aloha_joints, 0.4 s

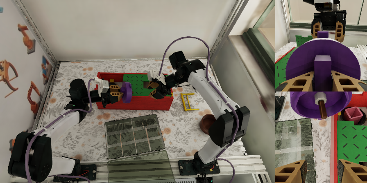R joints 18 98 95 -69 -50 -62, 305 -72 247, -4 79 -62, 100 1 -6, 39. L joints -15 81 43 33 67 5, 298 69 258, 15 -99 -1, -99 -15 2, 18. Camera -102 16 879, 54 -3 -84, -5 -100 1
[-0.255, 1.406, 0.747, 0.569, 1.168, 0.089, 0.19, 0.316, 1.711, 1.660, -1.198, -0.871, -1.086, 0.42]

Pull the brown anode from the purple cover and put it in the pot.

[-0.255, 1.403, 0.749, 0.569, 1.168, 0.089, 0.00, 0.356, 1.783, 1.719, -1.169, -0.961, -1.131, 0.43]
